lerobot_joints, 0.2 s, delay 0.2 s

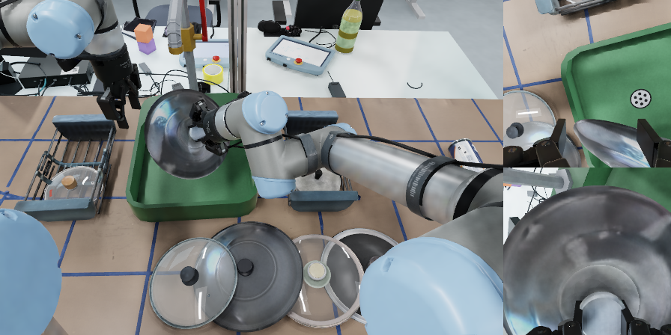R joints 114 -73 104 -166 -75 80, 574 103 266, 51 52 -69, -55 -42 -72, 33. L joints -88 -100 -78 -95 89 -78, 558 248 336, -7 -2 -100, 98 -19 -6, 64. Camera -11 -5 869, 62 -4 -79, -2 -100 3
{"right_j1.pos": 113.9, "right_j2.pos": -72.5, "right_j3.pos": 103.8, "right_j4.pos": -166.2, "right_j5.pos": -74.9, "right_j6.pos": 80.2, "right_grip.pos": 37, "left_j1.pos": -88.4, "left_j2.pos": -100.1, "left_j3.pos": -78.3, "left_j4.pos": -94.8, "left_j5.pos": 89.2, "left_j6.pos": -78.0, "left_grip.pos": 74}

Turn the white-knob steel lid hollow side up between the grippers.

{"right_j1.pos": 119.8, "right_j2.pos": -71.0, "right_j3.pos": 123.1, "right_j4.pos": -216.5, "right_j5.pos": -80.9, "right_j6.pos": 87.9, "right_grip.pos": 0, "left_j1.pos": -88.2, "left_j2.pos": -114.7, "left_j3.pos": -45.9, "left_j4.pos": -132.5, "left_j5.pos": 77.1, "left_j6.pos": -111.1, "left_grip.pos": 53}
